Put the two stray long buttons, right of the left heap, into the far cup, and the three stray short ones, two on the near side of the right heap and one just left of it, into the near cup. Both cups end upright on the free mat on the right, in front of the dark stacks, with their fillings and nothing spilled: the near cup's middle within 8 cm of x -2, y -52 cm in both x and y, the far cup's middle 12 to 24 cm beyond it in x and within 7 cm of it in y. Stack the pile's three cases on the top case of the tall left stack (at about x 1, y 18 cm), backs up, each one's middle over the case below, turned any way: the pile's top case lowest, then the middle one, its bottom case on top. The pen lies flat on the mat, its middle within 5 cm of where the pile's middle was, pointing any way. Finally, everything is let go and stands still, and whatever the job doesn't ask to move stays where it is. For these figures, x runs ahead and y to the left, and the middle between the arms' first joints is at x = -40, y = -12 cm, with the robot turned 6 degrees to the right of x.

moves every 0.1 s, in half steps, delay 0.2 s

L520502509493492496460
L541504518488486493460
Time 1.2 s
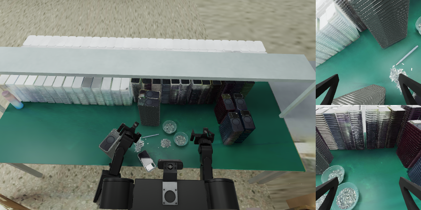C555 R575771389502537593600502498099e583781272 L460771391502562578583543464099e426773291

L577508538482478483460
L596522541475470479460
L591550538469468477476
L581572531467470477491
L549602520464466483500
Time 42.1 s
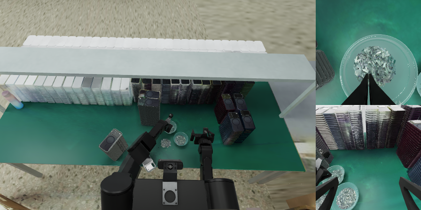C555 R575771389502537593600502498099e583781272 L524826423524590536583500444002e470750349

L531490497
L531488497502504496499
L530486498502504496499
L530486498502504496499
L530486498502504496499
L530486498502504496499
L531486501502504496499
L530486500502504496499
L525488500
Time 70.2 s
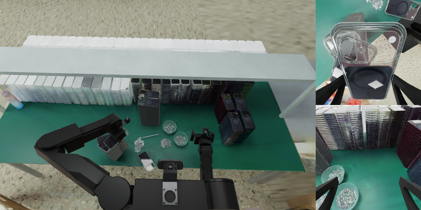C555 R575771389502537593600502498099e583781272 L440757367488599488573500431074e388680327

L468498501500488500490e494484485
L483498498500494500490e498484492
L489496496
L492498498
L493498496
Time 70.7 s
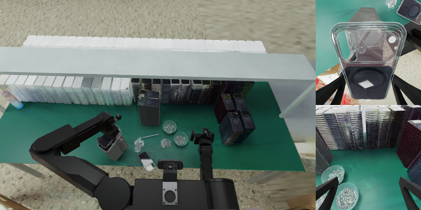C555 R575771389502537593600502498099e583781272 L429758371490599486583501444074e386678323

L493498496
L493498496
L493498496
L493498496
L494496499
L495496497
L495498497
L496500498
L496500498
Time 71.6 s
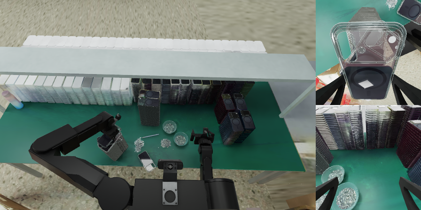C555 R575771389502537593600502498099e583781272 L429757371490599486583501444074e386678322

L496500498
L496500498
L496500498
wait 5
L494514494
L490528490
L487538486
L490538485
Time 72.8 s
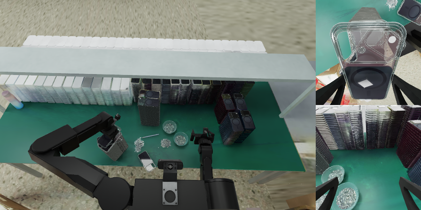C555 R575771389502537593600502498099e583781272 L428758371491599487583501445074e386678322

L494536485
L499530490
L498522495
L498516495
L500510496
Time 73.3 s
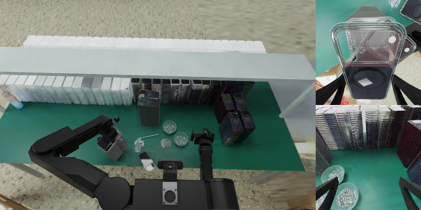C555 R575771389502537593600502498099e583781272 L426763369491599488584501445074e385680322

L502510496
L503510495
L503510495
L503510495
L503510495
L503510495
L505508496
L504504500
hold
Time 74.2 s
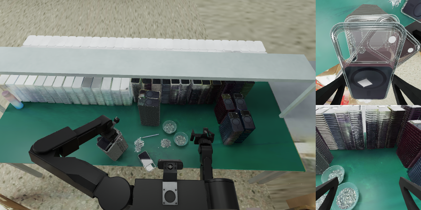C555 R575771389502537593600502498099e583781272 L426765369490599487584501445074e385681322

hold
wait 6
L502500501500500500516
L502500501500500500516
L502500501500500500514
hold
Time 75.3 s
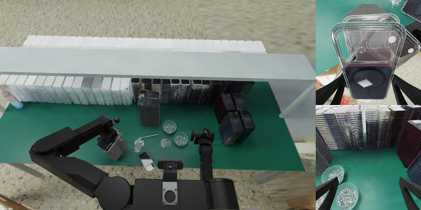C555 R575771389502537593600502498099e583781272 L426765369490599486584501445080e385681322

hold
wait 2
L500476500
L500452500
L522432498502518496500
L543418496505536496500
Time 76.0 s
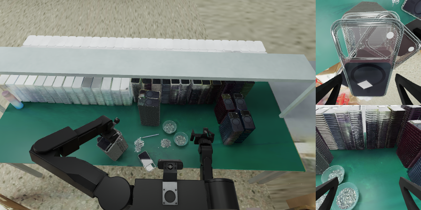C555 R575771389502537593600502498099e583781272 L426764368489598484583501445088e386680322

L577446488506548497500
L605476482506554497500
L625494475501560498500e552476576
L622500473501560498500e562476582
L599514472500560500500
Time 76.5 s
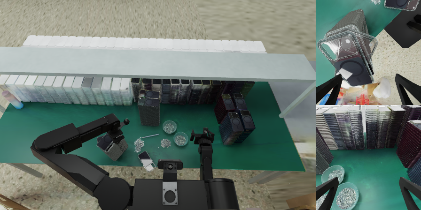C555 R575771389502537593600502498099e583781272 L441755365486598489561500421088e389677327

L587528474500558500500
L571552477499556502500
L563576473496556503500
L547594473495554502500
L538600480495552502500
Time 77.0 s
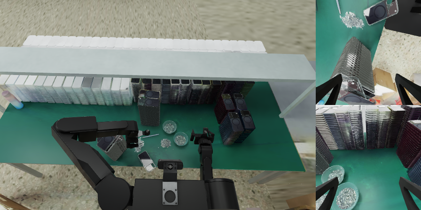C555 R575771389502537593600502498099e583781272 L464762363483599501514504401088e405677345

L528606486495548504500
L530608491498550504500e541598529
L531608489496550503500e535608519
L536610488494544499500
L540598501500548500500
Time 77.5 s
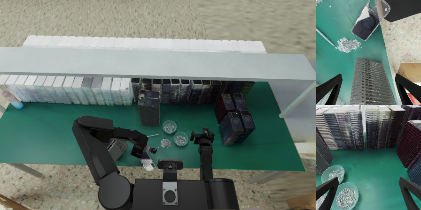C555 R575771389502537593600502498099e583781272 L474788358483598508463502407088e419694357

L538600500502550501500e554586509
L523604492498546504500e539594496
L519604483493536501500
L515566506500528500500
L505540512503518504500
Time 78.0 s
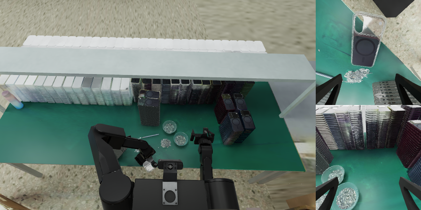C555 R575771389502537593600502498099e583781272 L482811356488598513428501431088e429715359

L489520508503508504500e496522491
L490508501e486518488
L497502496
L491496509
L490494510
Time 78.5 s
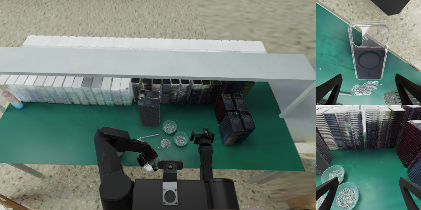C555 R575771389502537593600502498099e583781272 L485822356490598515417501444088e435723359

L490494510
L490494510
L490494510
L490494510
L490494510
L490494510
L490494510
L488496509
L491498504
L496498503
hold
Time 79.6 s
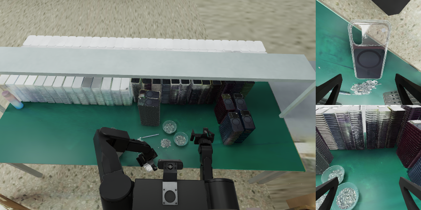C555 R575771389502537593600502498099e583781272 L485822356490598515418501443088e434723358

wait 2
L495520504500502500512
L493540505500502500512
L488554509500500504508
L496562498e512550482
L503556495e514550483
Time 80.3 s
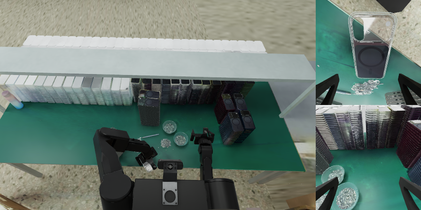C555 R575771389502537593600502498099e583781272 L483825359491598516418502443098e434724358

L516546488
L518522501
L520508502
L519504494
L519504494
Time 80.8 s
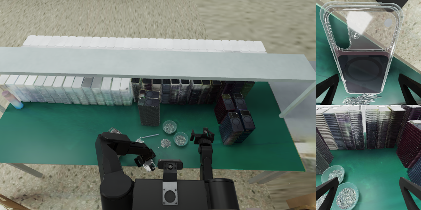C555 R575771389502537593600502498099e583781272 L480834359488598515418499442099e435731355

L519504494
L519504494
L519504494
L519504494
L515504492
L506502494
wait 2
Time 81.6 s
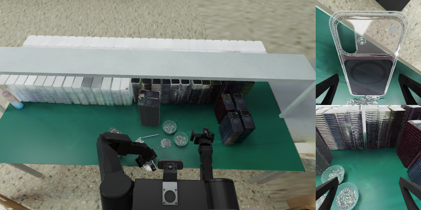C555 R575771389502537593600502498099e583781272 L482835359489598515418500443099e436732355

hold
L501502498500502500460
L501502498500502500460
L501500498500500500469
L501500498500500500482
L502500496498500499482
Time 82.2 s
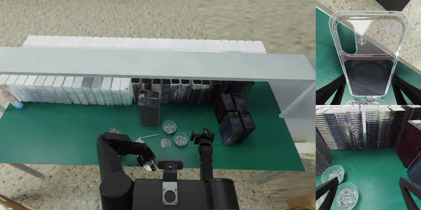C555 R575771389502537593600502498099e583781272 L482835359489598516417500444074e436732355

L502500496498500499482
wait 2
L499478497
L498456499
L500416500499490497490
L493384517504478497490
L490364527508472498490
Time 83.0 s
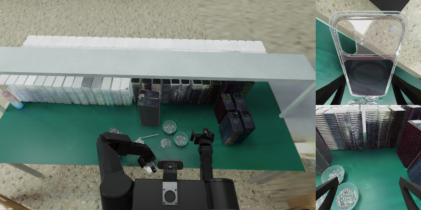C555 R575771389502537593600502498099e583781272 L484831355489599513418498443074e435730355

L496360516504472497490e434444491
L500358509503474495490e441440491
L500358513506472494490
L493356517508472498490
L495356513505472498490
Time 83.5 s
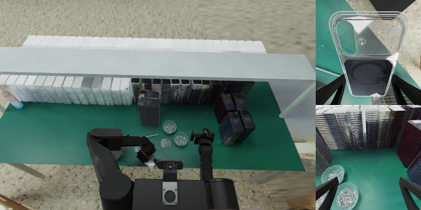C555 R575771389502537593600502498099e583781272 L483801356485599509435497424074e423718355

L493358510505472498490e473386504
L490358510508472498490e475374500
L459364516508470502490
L435382510504464502490
L399420522504460500490
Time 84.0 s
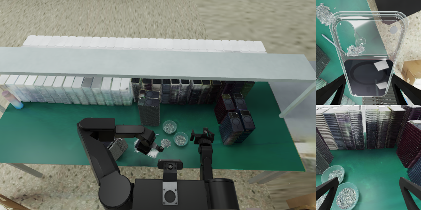C555 R575771389502537593600502498099e583781272 L484767358485599506458499409074e416695355

L382444533505462498490e406426413
L364476533503460499490e410442406
L355492537504462505490
L357506533503462504490
L357506532501462503490
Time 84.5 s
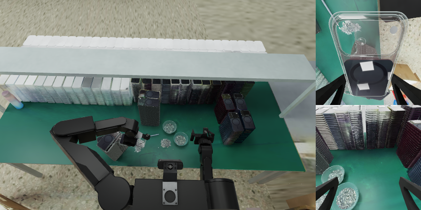C555 R575771389502537593600502498099e583781272 L463753362484599503484500401074e400679341

L377504529502468501490e460478435
L390502527502470501490e471474448
L419494520503480504490
L442498514502484501490
L468496505502490501490
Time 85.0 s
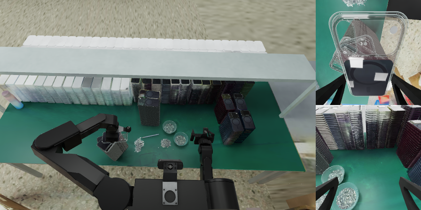C555 R575771389502537593600502498099e583781272 L435755368483599498508500400074e388676326

L479494505502494501490
L487494500
L486494501
L486494501
L487494500
L487494500
L487494500
L487494500
L487494500
L489496499
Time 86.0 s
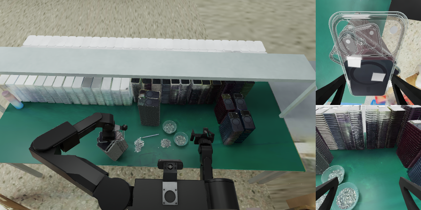C555 R575771389502537593600502498099e583781272 L430755370483599497513500401074e387676324

L494498499
hold
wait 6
L489514499
L477528497
L473536492
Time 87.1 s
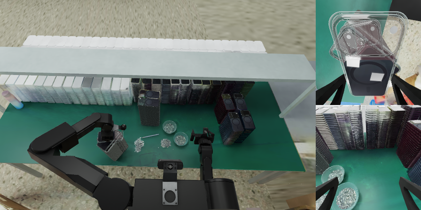C555 R575771389502537593600502498099e583781272 L428755370483599498514500401074e386676322

L476540489
L488538489
L496532491
L499522493
L499516493
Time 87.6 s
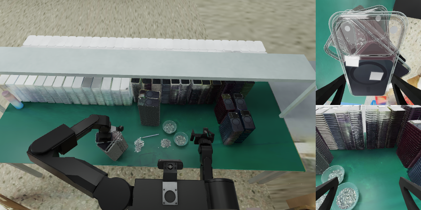C555 R575771389502537593600502498099e583781272 L423760371483599500514503401074e385678321

L501512494
L501510494
L501510494
L501512494
L503510495
L503510495
L501510494
L504510493
L503510495
L504512493
L504510493
L502510492497500501516
L504512493497500501516
L504510493497500501514
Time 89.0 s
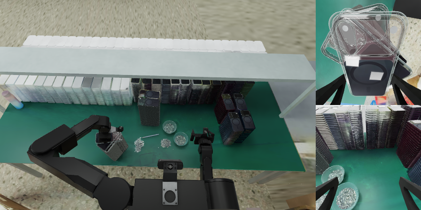C555 R575771389502537593600502498099e583781272 L423761371483599500514502401075e385678321

L504510493
L505512491
L505512491
L505512491
L505490491
L505468491
L530442500506492489500
